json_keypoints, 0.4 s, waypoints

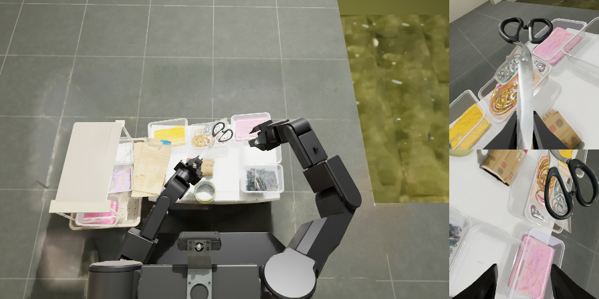R 523 -175 197, 18 57 -80, 83 35 43, 49. L 456 39 155, 81 -44 -39, -57 -76 -32, 13. Camera 19 -44 1311, 38 -1 -92, 0 -100 1
{"right": {"points": [501.6, -243.1, 293.2, 494.7, -187.0, 182.0, 551.8, -162.9, 211.8]}, "left": {"points": [358.5, 92.3, 201.7, 446.3, 26.7, 150.1, 464.9, 51.5, 160.6]}}

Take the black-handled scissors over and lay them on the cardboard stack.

{"right": {"points": [484.0, -130.9, 251.1, 449.5, -90.8, 131.7, 547.8, -70.9, 154.3]}, "left": {"points": [301.3, 167.5, 187.5, 404.4, 137.2, 133.1, 409.4, 156.4, 135.6]}}
